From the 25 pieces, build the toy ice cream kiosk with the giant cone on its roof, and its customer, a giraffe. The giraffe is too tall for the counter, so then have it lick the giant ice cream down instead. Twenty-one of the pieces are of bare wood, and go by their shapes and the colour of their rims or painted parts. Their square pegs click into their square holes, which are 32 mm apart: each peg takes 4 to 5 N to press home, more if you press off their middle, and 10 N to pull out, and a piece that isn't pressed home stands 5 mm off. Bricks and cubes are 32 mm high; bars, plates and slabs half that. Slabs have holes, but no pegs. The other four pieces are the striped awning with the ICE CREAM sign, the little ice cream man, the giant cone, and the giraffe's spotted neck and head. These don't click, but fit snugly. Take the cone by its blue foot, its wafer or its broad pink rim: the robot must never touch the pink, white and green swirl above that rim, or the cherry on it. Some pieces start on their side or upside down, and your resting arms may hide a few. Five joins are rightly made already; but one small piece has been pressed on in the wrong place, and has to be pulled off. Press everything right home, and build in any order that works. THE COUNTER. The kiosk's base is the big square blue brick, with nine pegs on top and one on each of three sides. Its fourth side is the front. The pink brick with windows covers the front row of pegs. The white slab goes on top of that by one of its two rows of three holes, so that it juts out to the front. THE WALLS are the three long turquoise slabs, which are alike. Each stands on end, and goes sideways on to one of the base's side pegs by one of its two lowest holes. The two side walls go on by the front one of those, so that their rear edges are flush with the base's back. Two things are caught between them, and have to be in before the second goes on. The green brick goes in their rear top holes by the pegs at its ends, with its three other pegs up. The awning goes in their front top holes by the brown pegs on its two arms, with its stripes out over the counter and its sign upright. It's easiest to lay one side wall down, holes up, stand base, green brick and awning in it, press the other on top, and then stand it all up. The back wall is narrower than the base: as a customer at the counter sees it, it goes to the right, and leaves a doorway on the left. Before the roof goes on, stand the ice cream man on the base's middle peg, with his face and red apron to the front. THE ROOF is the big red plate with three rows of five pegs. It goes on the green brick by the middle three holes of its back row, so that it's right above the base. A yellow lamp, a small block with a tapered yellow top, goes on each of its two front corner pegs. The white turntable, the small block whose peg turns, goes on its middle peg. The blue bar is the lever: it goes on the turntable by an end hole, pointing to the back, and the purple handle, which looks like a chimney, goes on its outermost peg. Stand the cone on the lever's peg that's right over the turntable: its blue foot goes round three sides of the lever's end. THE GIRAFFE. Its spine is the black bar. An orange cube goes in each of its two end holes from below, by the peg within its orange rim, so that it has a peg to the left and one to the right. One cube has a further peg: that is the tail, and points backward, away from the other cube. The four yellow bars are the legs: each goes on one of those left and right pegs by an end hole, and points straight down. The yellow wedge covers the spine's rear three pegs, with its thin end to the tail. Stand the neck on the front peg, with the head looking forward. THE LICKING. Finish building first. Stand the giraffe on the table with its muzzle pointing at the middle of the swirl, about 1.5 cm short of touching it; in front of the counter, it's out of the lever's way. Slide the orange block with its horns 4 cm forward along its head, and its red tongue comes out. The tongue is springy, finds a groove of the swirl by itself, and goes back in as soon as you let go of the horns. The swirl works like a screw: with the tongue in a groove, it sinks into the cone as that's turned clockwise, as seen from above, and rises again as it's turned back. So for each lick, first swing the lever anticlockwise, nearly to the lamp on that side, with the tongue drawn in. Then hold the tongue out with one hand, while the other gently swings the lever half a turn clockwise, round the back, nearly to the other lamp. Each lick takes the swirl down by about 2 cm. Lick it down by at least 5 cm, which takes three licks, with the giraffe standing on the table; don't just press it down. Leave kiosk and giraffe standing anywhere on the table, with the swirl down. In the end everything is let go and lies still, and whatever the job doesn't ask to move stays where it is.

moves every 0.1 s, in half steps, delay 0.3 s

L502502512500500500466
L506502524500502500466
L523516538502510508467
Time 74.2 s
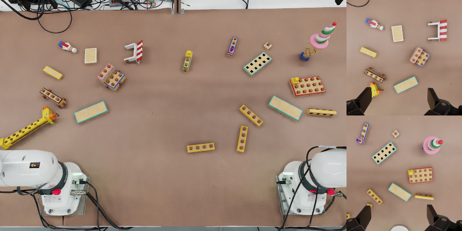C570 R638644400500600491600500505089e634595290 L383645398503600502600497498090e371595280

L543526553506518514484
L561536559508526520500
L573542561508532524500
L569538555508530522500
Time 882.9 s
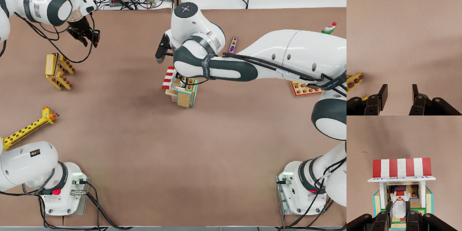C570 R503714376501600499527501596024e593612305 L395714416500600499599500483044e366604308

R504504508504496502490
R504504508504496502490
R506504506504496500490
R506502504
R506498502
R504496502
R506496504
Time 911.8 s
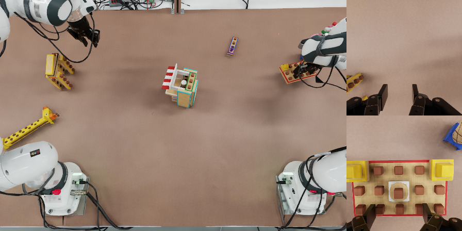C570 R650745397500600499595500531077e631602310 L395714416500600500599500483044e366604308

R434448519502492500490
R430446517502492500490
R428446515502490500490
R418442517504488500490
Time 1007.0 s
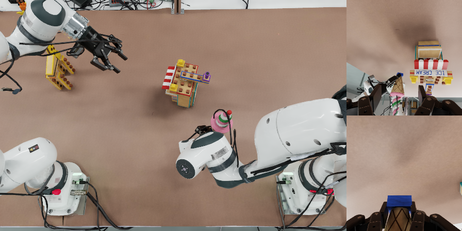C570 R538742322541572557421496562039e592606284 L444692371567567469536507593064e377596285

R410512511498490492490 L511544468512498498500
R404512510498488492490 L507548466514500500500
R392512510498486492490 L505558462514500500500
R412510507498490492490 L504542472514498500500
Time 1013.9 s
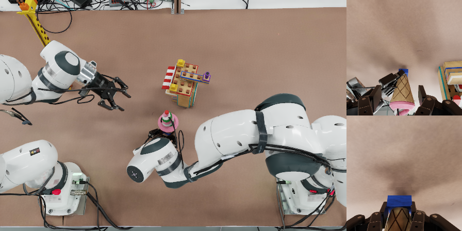C570 R488757326529571564408501540039e564635288 L442723345565571472539500592064e383596276

R490518504
R490516504
R490512502
R490512502
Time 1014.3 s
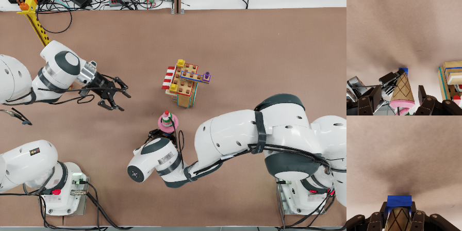C570 R488758326529572563408501540039e564636288 L442723345565571472539500592064e383596276

R490512502
R490512502
R490512502
R492510504
R494508504
R494504504
R496502502
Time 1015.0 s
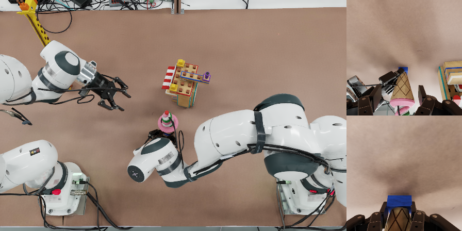C570 R487759326528573563408501539039e563636288 L442723345565571472539500592064e383596276

R496502502
hold
hold
R498500502500500502518
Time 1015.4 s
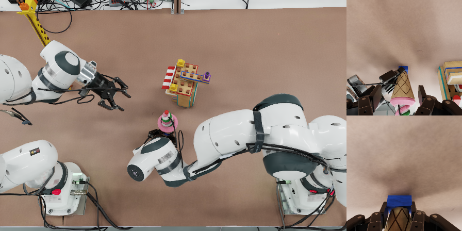C570 R487759326528573563408501540039e563637288 L442723345565571472539500592064e383596276

R498500502500500502518
R498500500500500502518
R498500500500500502515
hold
hold
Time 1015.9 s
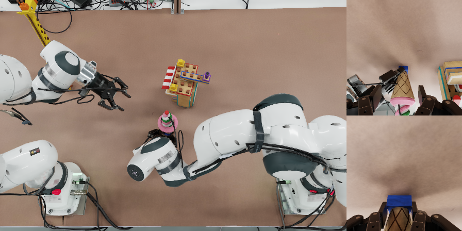C570 R487759327528573563408501540057e563637288 L442723345565571472539500592064e383596276

hold
hold
hold
hold
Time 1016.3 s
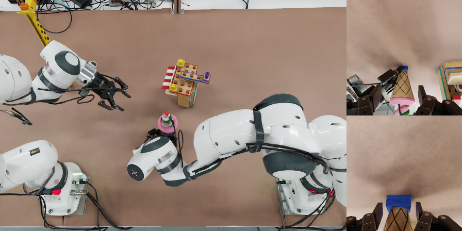C570 R486759327528573562408501540057e563637289 L442723345565571472539500592064e383596276

hold
R500498500
R500494496
R498488490
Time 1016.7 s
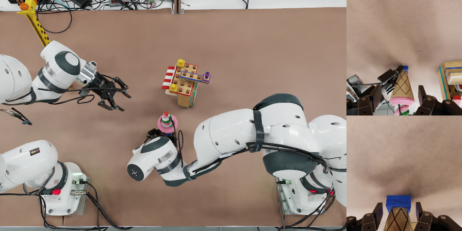C570 R486760326527573562408500540057e563637289 L442724345565571472539500592064e383596277

R496482486
R492470480
R490458474
R489442464
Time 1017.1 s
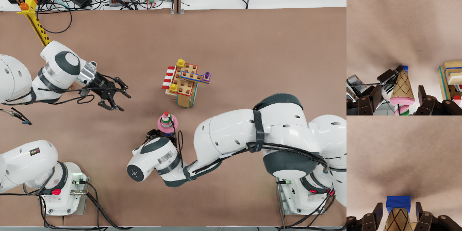C570 R486759325527574562408500540057e563636288 L442724345565571472539500592064e383596277

R487430454
R489432454
R493440456
R497434458 L508498510
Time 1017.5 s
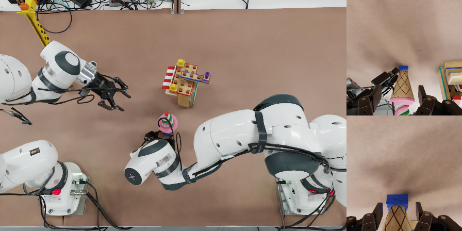C570 R483755321526574562408499539057e564635287 L442724345565571472539500592064e383596277

R499426462500502494500 L516498518
R499412462498502494500 L532506519
R499402460498502492500 L546516515
R499404460496500492500 L554522507
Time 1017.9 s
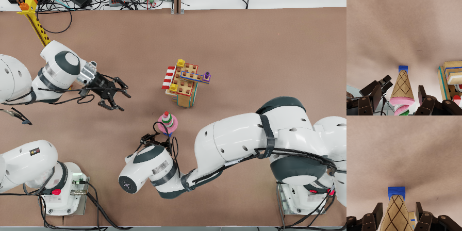C570 R480746316525573564408497539057e565633285 L442723346565571473539500592064e383596278

R503404458496500492500 L568528497
R505404458496500492500 L576532493
R507402458496500492500 L584534489
R523406464494500494500 L588540481
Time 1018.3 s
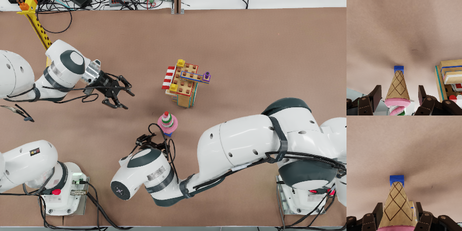C570 R478733312525573564408496540057e567629282 L448726348565571473540498592064e381596283

R539410469494502494500 L590542473
R546424477494502494500 L578538473
R556432483494504494500 L573542463
R564438487492506496500 L569544457
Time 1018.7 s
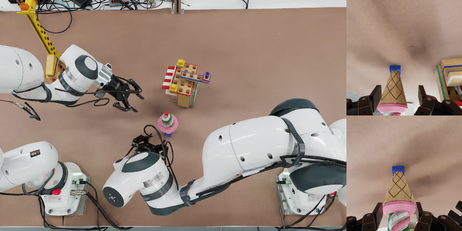C570 R477720308525573564409496541057e570625280 L458732346565571473540498592064e379598292

R562448491492508496500 L561540457
R572444497492510498500 L553540453
R580440499492512500500 L545540453
R588438503490514502500 L533536459
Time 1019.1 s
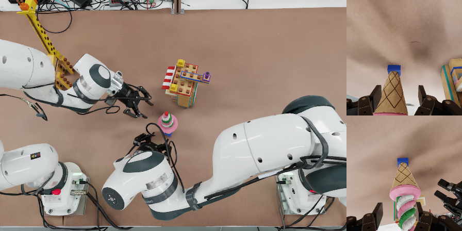C570 R482710307526573563410495544057e576618280 L467739340565571472539500592064e378601301

R594434506490516504500 L523532464
R596434512490518508500 L514524472
R594438516492520508500 L510516478
R586440529490522510500 L508508486
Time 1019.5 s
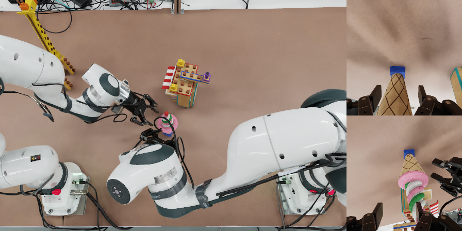C570 R490702309529575559413495549057e584612280 L472745334565570472539501592064e378604308

R573444539490524512500 L506502490
R557456537490520512500 L506498492
R543462547488522514500 L506496494
R533466555488522514500 L506496494
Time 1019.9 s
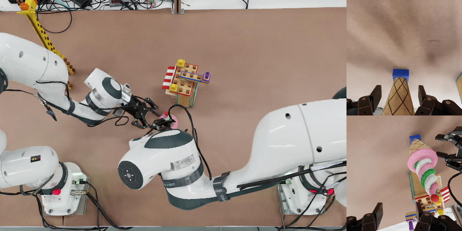C570 R501692315531578555419492558057e594605280 L473747332566570472539501592064e377606311

R529464564488524514500 L506496494
R521474544488516512500 L506496494
R517476544488516512500 L506496494
R517476548486516512500 L506496494
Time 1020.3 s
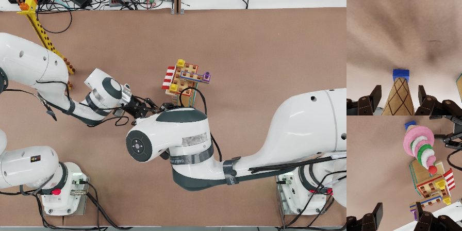C570 R506686325532581550427488567057e600602281 L473747332566570472539501592064e377606311

R519474560486518512500 L502498496
R513478546488514510500
R515478550488512510500
R517480552486512510500
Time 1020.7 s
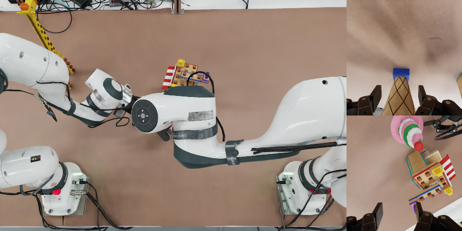C570 R509683335533583545434486574057e602601283 L474747331565570472539500592064e378606311

R521478562486512512500
R515482546486508510500
R519482550486508510500
R523484552486510512500
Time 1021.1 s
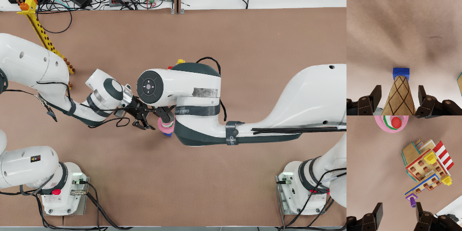C570 R512681346533585541442484580057e603600285 L474747331565570472539500592064e378606311

R527484562486512512500
R521486544488506510500
R525488546488506510500
R527488548488508512500
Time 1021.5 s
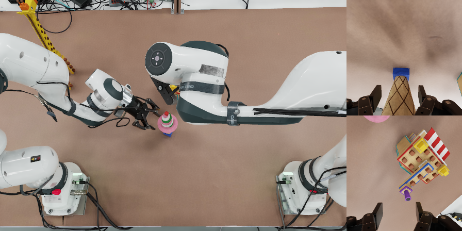C570 R516679356532587536449484584057e605600288 L474747331565570472539500592064e378606311

R533488559488510512500
R525488544488506510500
R529490546488506512500
R531492547488508512500
